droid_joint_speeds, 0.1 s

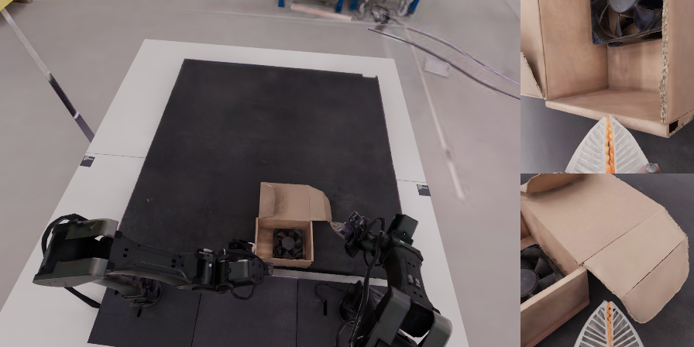R joints -23 61 19 -29 -59 -70, 219 -234 121, 56 68 -48, 79 -62 4, 0. L joints -82 80 29 -5 -39 30, 145 4 95, 67 -36 -65, -68 3 -73, 0. Camera -99 -18 885, 53 2 -85, 8 -100 3

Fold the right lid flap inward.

[-0.09, 0.76, -0.20, 0.68, -0.10, -0.23, 1.00, -0.01, 0.00, 0.00, -0.01, 0.00, -0.01, 1.00]
